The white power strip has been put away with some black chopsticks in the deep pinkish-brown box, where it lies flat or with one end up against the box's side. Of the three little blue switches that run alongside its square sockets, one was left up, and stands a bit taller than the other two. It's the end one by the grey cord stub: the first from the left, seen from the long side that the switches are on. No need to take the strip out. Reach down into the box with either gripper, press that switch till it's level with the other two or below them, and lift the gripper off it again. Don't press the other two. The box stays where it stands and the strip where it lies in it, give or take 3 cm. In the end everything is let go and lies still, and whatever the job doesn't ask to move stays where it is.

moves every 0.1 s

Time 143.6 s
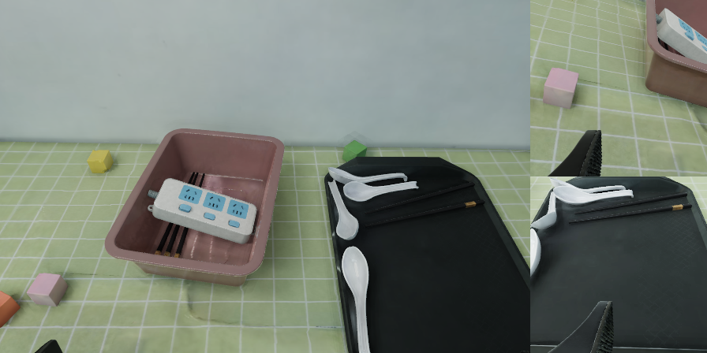C543 R577599290501538593600497501100 L434596291517537591596472493100

L502490502496502502460
L505481504492503504460
L508468512488506507460
L511460519485507510460
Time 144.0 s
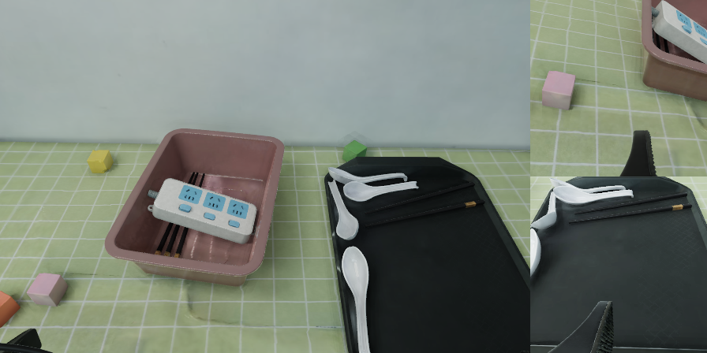C543 R577599290501538593600497501100 L435589293518547586597477492044

L514460528483508510460
L515463533482508511465
L515473536483506512481
L513480537484505511500
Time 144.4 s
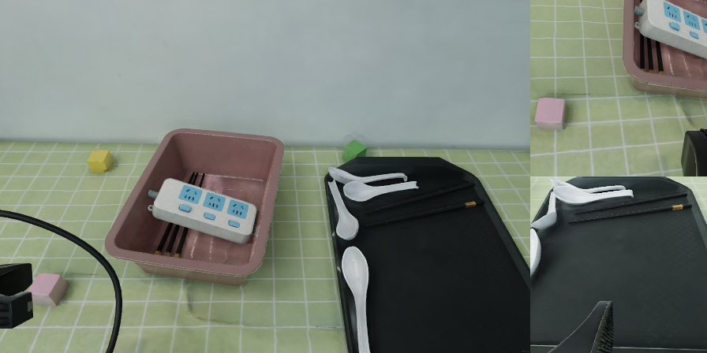C543 R577599290501538593600497501100 L440578304518565573598487487000

L511487532487504509500
L513492533488505508500
L514495535488505508500
L515496535488505508500
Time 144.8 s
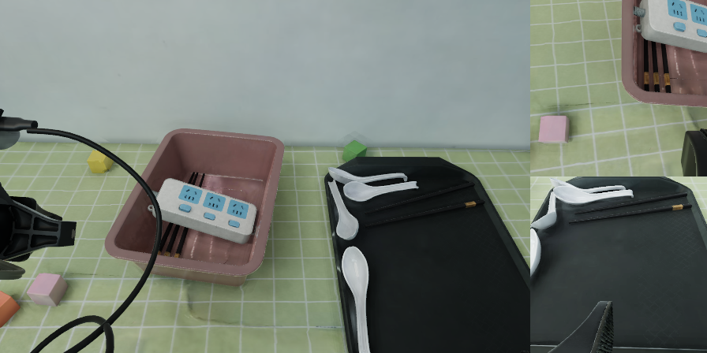C543 R577599290501538593600497501100 L444575316514577562599494485000

L516501536488505509500
L517507537488505510500
L517507538489505510500
L517512537489505510500
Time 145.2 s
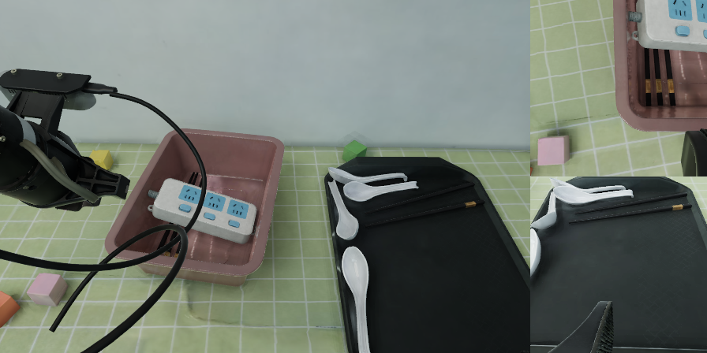C543 R577599290501538593600497501100 L450578329508587549598502480000

L517515535489505509500
L517518534489505509500
L512512522493504507500
L512515520494504507500
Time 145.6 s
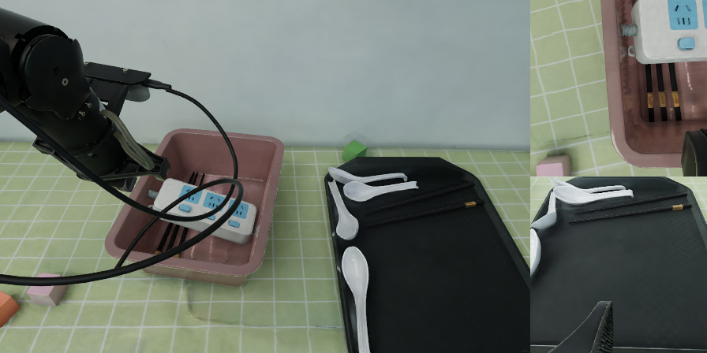C543 R577599290501538593600497501100 L455584339502592539597508476000

L514519522493504507500
L516523527491504508500
L511517519493503506500
L510516514494503506500
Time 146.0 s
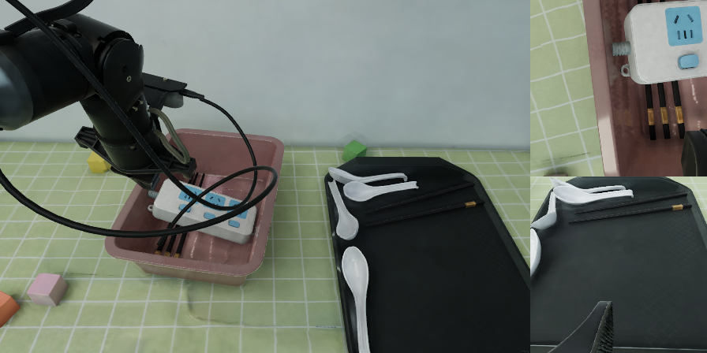C543 R577599290501538593600497501100 L459591347497595531595512472000

L509516513495503506500
L510516513496503506500
L509515511496502505500
L507510508497502504500
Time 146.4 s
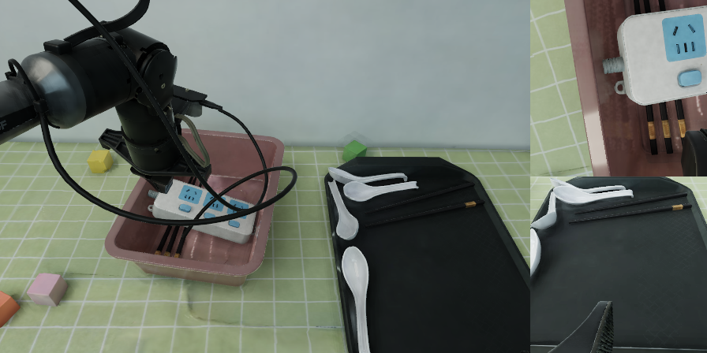C543 R577599290501538593600497501100 L461597351492596526594516469000

L505507506497502503500
L505506505498502503500
L505506504498502503500
L505506503498501503500
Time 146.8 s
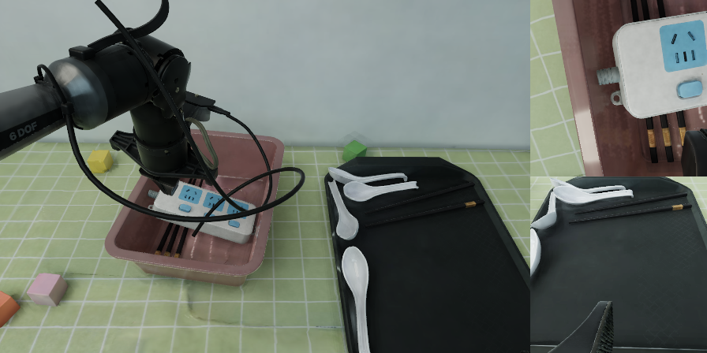C543 R577599290501538593600497501100 L463600353490597524593517468000

L505506503498501503500
L504505504498501503500
L504503504498501502500
L503501502
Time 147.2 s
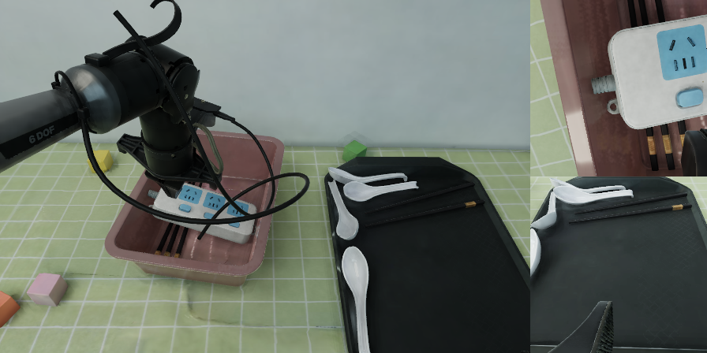C543 R577599290501538593600497501100 L463603354489597523593519467000

L503499501
L502498500
L502498500
L502498500
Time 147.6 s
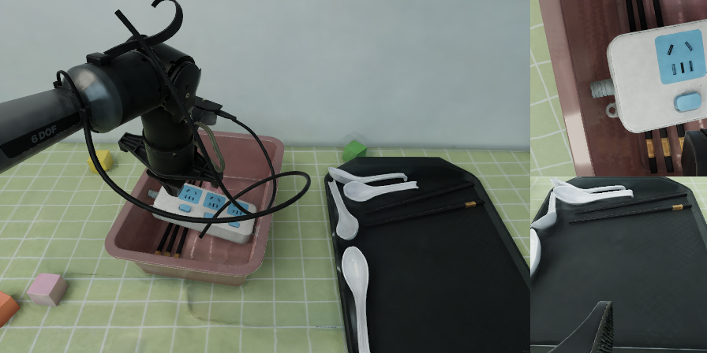C543 R577599290501538593600497501100 L464602354489596524593519467000

hold
hold
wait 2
L505510506499501500500
L509518511
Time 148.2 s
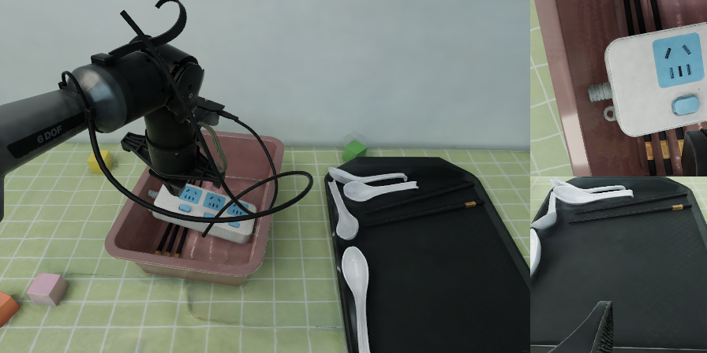C543 R577599290501538593600497501100 L465604355489597524592519466000

L509518511499501501500
L505519508
L502516507
L500512506501501500500
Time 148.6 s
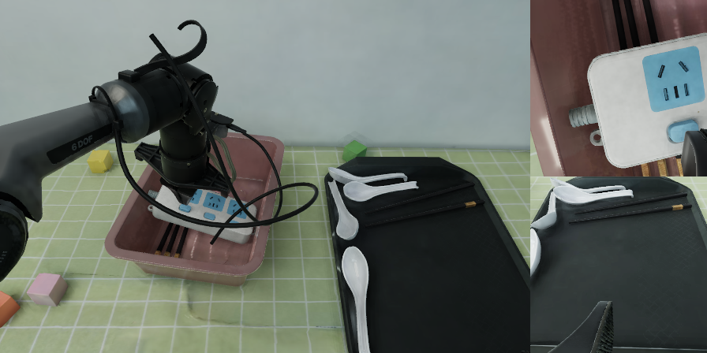C543 R577599290501538593600497501100 L466610357487597521591520465000

L499511506
L497511504
L497510503
L496511502
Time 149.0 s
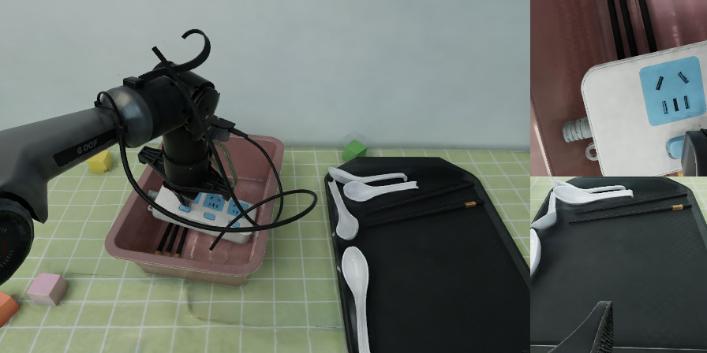C543 R577599290501538593600497501100 L466612358488597522591520464000

L496511502
L496510501
L495510502
L495510502
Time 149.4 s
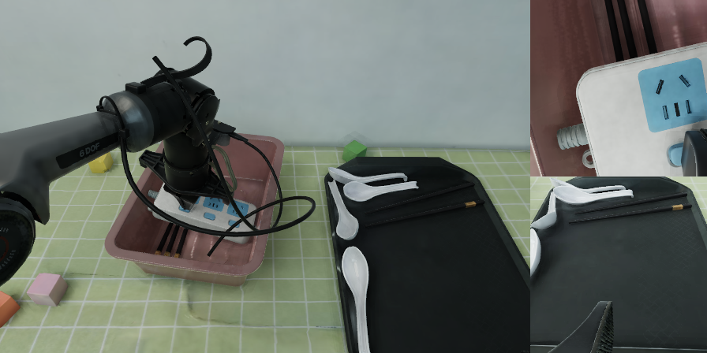C543 R577599290501538593600497501100 L466614358488597523591520463000

L495509501
L495508501
L495507500
L495507500
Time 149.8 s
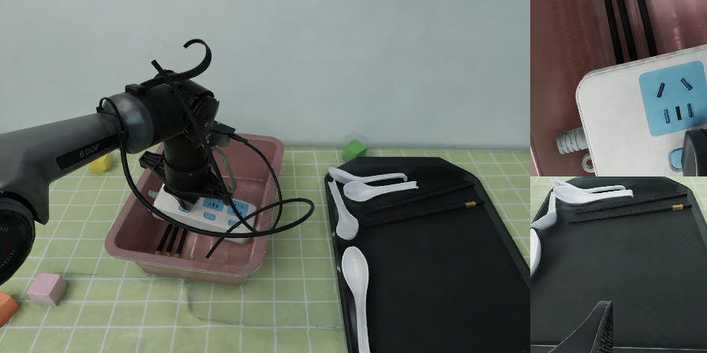C543 R577599290501538593600497501100 L466615358488597523591520463000

L495506500
L495506500
L496505500
L496505500
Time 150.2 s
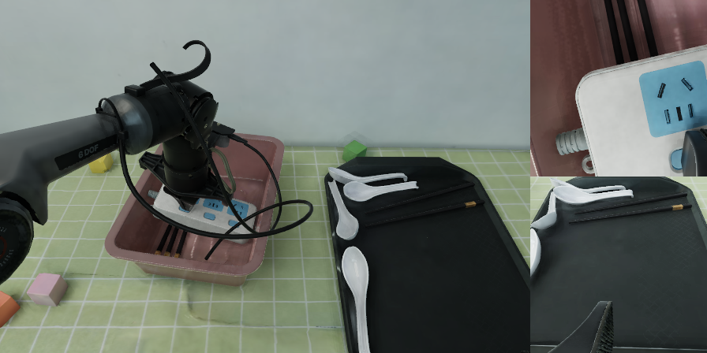C543 R577599290501538593600497501100 L466615358489597523591520463000

L496505500
L496505500
L496504500
L497504500
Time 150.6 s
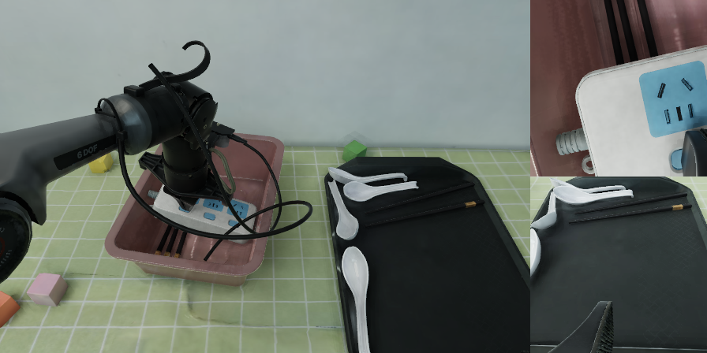C543 R577599290501538593600497501100 L466615358489596524591520463000

L497504500
L497504500
L497504500
L497503500
L497503500
L497504500
L498503500
L498503500
L498503500
L501492499
L504480498
L504468493505500495500
L504457489511502490500
L500446480518504485500
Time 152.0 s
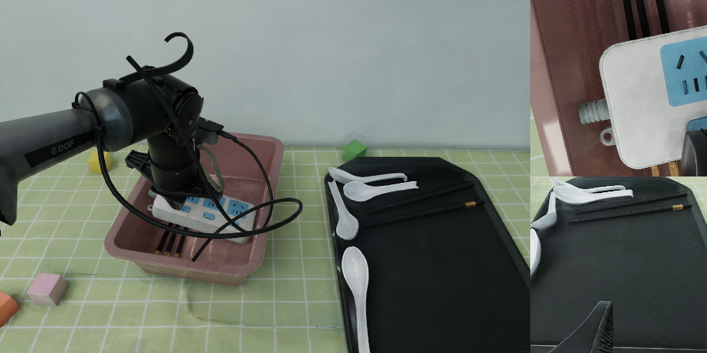C543 R577599290501538593600497501100 L462610355491596526592518465000

L496440474521505483500
L500454482516504487500
L506468492510503492500
L511480499506503496500
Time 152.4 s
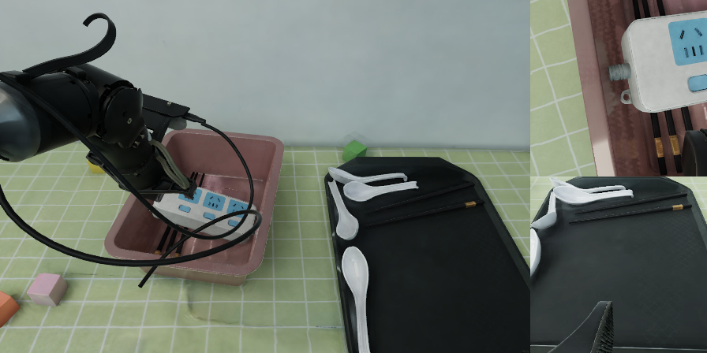C543 R577599290501538593600497501100 L458600350501592539593513467000

L513484499504503497500
L513484500504503497500
L513483500504503497500
L511486500503503498500
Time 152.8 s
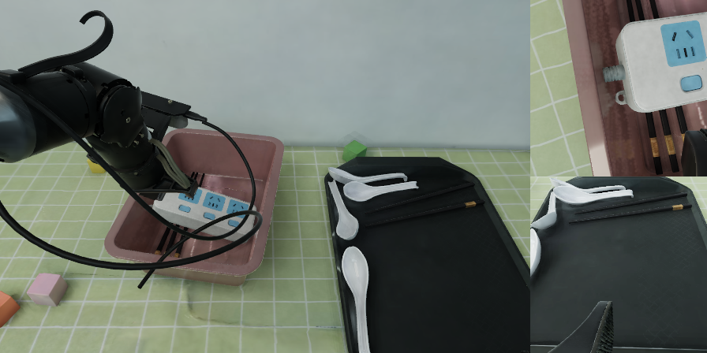C543 R577599290501538593600497501100 L460599349503592540593512466000

L508490501502502498500
L505493502
L502495501
L501498500
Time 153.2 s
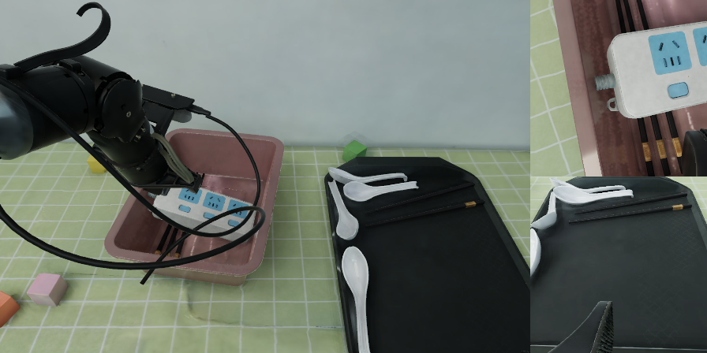C543 R577599290501538593600497501100 L461597350505591541593511465000

hold
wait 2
L495485484506500497540
L490470469511501493540
L486460459516501491540
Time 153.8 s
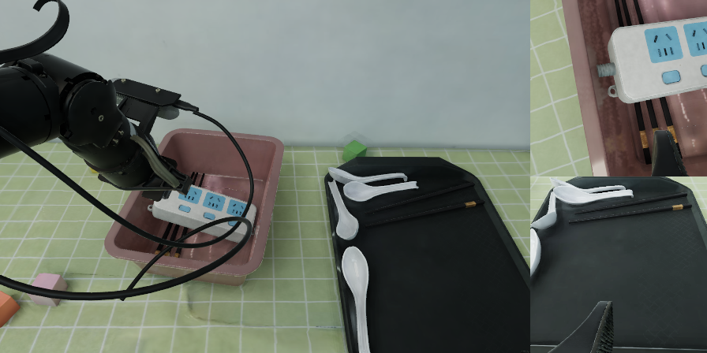C543 R577599290501538593600497501100 L460589343509587548593510465038

L485458457517501490540
L484459457517501489540
L484459456517502489537
L489475472511501493521
